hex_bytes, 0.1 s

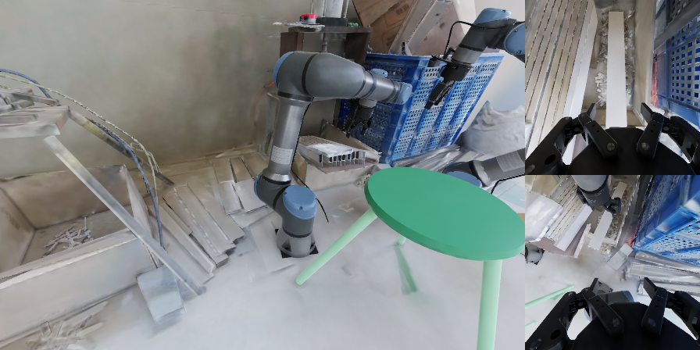R 692 238 890, -14 98 16, 77 0 64, 87. L 485 434 1055, -6 99 14, 94 1 34, 88. Camera 667, 0 54 84, 100 0 0

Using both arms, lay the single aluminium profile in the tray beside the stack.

800800800800800800000800800800800800800000
